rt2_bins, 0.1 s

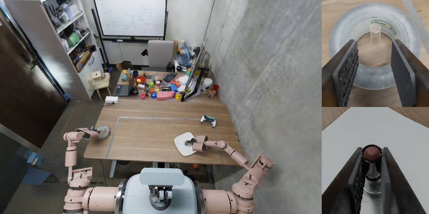R 505 -256 55, 33 69 -64, 91 -42 1, 12. L 560 586 112, 59 -21 -78, -35 -94 -1, 29. Camera -81 18 1271, 64 -1 -77, 2 -100 3

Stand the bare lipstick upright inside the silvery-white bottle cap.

0 128 127 127 128 128 128 255 128 130 131 129 127 128 168
